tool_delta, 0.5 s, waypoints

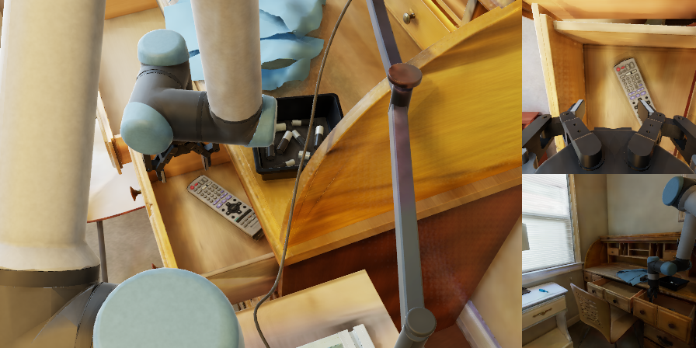R -149 900 703, 1 100 -4, 93 0 36, 75. Camera 854, 0 79 61, 100 0 0

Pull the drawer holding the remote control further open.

R499464502500500500501
